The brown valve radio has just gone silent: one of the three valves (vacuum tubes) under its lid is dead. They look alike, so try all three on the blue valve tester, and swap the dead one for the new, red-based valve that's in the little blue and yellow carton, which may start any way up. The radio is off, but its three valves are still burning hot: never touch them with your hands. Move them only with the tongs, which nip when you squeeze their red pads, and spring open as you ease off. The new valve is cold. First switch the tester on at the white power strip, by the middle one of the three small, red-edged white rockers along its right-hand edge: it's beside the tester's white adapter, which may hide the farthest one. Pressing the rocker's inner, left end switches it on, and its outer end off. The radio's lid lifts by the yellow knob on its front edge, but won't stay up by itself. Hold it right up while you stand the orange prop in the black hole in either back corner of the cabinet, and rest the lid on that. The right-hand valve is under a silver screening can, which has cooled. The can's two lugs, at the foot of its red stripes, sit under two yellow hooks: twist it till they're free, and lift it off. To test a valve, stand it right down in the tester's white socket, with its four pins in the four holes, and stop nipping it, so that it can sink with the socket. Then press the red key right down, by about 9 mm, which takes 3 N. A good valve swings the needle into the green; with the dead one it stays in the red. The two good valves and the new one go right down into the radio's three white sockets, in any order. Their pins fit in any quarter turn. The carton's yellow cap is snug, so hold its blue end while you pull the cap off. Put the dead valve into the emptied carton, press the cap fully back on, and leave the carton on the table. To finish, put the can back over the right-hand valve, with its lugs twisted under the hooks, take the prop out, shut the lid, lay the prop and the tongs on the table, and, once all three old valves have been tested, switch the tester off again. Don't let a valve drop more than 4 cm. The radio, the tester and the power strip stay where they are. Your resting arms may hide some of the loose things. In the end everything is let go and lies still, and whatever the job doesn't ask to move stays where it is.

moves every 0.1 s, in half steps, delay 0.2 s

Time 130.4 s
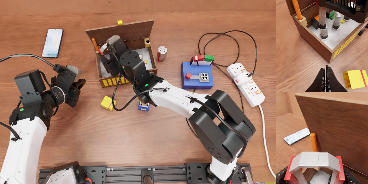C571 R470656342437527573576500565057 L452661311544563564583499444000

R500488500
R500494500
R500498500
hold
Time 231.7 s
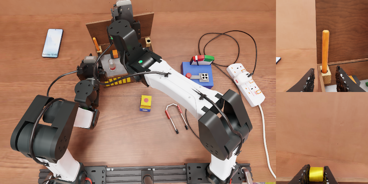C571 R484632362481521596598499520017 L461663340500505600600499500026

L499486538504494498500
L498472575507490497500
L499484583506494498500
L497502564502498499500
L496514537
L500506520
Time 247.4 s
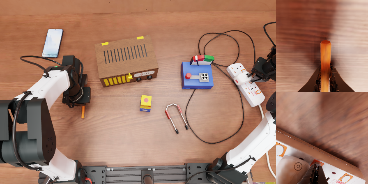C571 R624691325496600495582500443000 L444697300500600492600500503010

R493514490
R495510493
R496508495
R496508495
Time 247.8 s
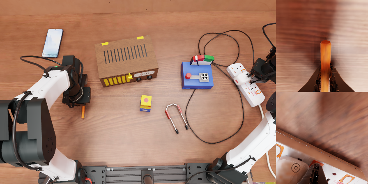C571 R623692324495600494582500442000 L444697300500600492600500503010

R496506495
R508484503504500498500 L498486516507500501521
R518462512510502493500 L497472529513500501521
R521444508508502494500 L496446532514500503512
R523424503507504497500 L495422528514500503500
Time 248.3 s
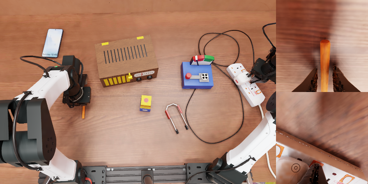C571 R623692324495600494582500442000 L444697301501600492600499503029

R519424498506502498500 L491392515515500504500
R511436491502498499500 L487368506518500505500
R512452493 L484362494518500505500
R519456503508500494500 L478370484516500506500
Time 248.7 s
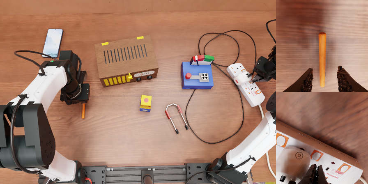C571 R622687322493599489582500442000 L445685300502600491600498503030

R522460510512500493500 L476412475509500505500
R521460508511500495500 L478446475502500504500
R521460508511500495500 L485470485
R521460508513500494500 L486476497506500504500
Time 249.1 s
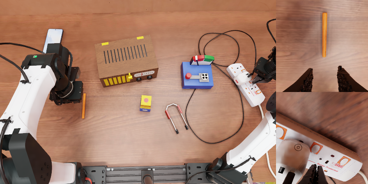C571 R622686321492599488582500442000 L443671294502599490600498504030

R518466507510500493500 L488478507509500505540
R513470505508500494500 L488478507509500505540
R509474505507500495500 L488478507509500507540
R505482502 L488478507509500507522
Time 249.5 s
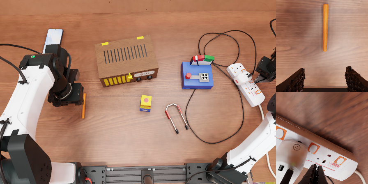C571 R624684322494599491582500442000 L443671293502599488600498503069

R503492501 L487480506509500505510
L488484503507500506500
L492492501
L496498500
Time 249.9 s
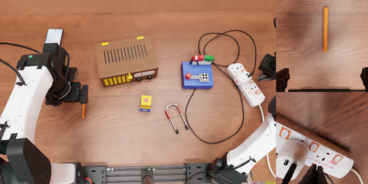C571 R625681323495600494582500442000 L443669294502600492600498504090

hold
hold
hold
hold
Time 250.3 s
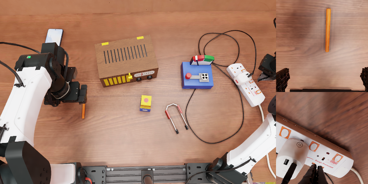C571 R624681323495600494582500442000 L442668294500600492600500503090

hold
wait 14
R502484488
R506466480
R516434462
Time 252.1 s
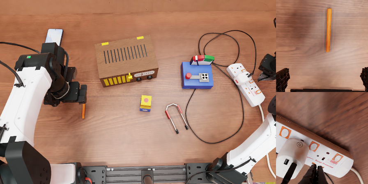C571 R624681322494600493582500442000 L442668294500600492600500503090

R525406452506500498500
R527390442509498496500
R525390441510496493500
R517414449508494494500
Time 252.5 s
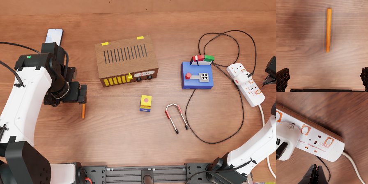C571 R626671314492599490580501440000 L442668294500600492600500503090

R513436460507494495500
R508464477505494496500
R506478489503496497500
R502484495503496497540
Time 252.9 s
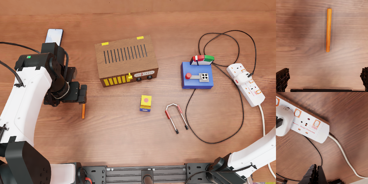C571 R628660306493599492581501441000 L442668294500600492600500503090

R503486497503498497540
R503486497503498497540
R503486497503498497540
R503486497503498497540
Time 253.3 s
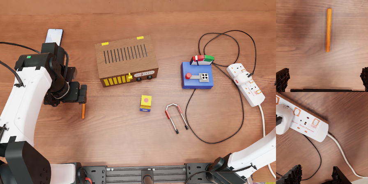C571 R628660306493599492581501442049 L442668294500600492600500504090

R503488497501498497522
R501494497501500497506
hold
hold
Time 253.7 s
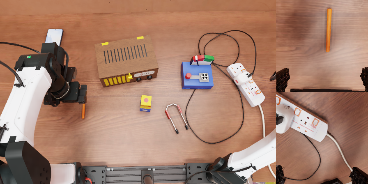C571 R629658306495600494582501442090 L442668294500600492600500504090

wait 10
R499504498
hold
hold
hold
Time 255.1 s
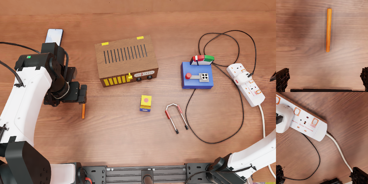C571 R629658306495600493582501442090 L442668294500600492600500504090

hold
hold
hold
hold
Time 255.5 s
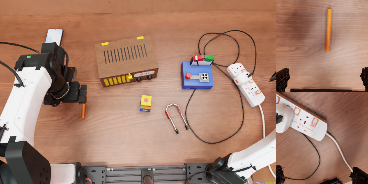C571 R629658306494600493582501442090 L442668294500600492600500504090

hold
hold
hold
hold
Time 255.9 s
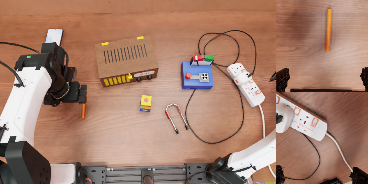C571 R629658306494600493582501442090 L442668294500600492600500504090

hold
hold
hold
hold
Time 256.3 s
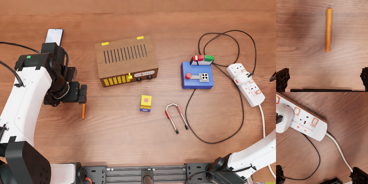C571 R629658306494600493582501442090 L442668294500600492600500504090

done
